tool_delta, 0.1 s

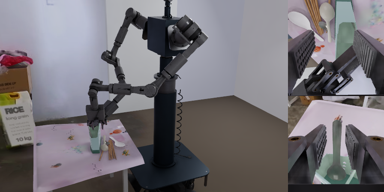R -326 782 1610, -63 52 -58, -66 4 75, 23. L -276 753 1526, -5 85 53, -99 1 -10, 46. Base. Head 0 60. Camera 967, 0 34 94, 100 0 0

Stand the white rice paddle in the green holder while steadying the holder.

R502502468500499500505 L500500500500500500501 B500500500
